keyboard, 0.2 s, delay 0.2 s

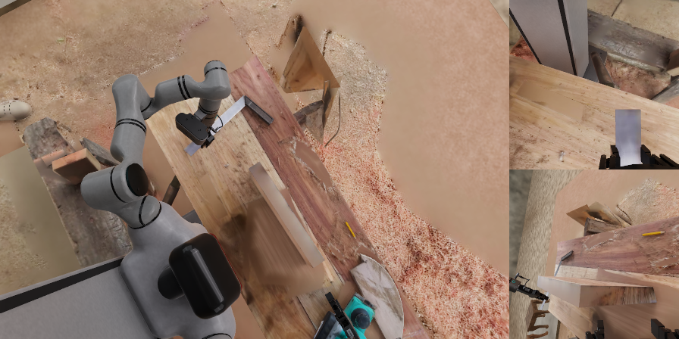R 218 1025 -245, -35 61 72, 42 78 -46, 64. L -180 1132 233, -27 92 -30, -76 -1 65, 32. Camera 1247, 0 99 12, 100 0 0

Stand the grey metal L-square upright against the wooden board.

L> d14 r15 s10 k3 q7 j2 x32
